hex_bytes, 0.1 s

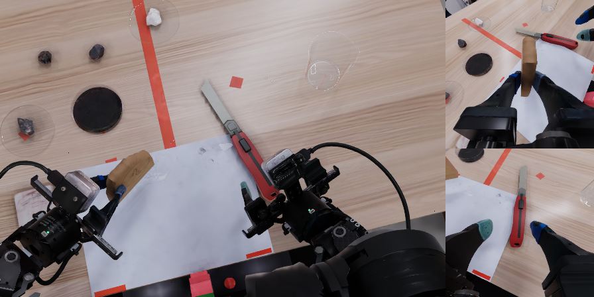R 62 844 179, -47 63 62, 82 4 58, 60. L -157 809 156, 56 50 66, 76 -1 -65, 16. Camera 912, 0 97 25, 100 0 0

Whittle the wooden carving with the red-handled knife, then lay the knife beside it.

7BD8248297AE7818185D67827C67F17F38097FBFFF
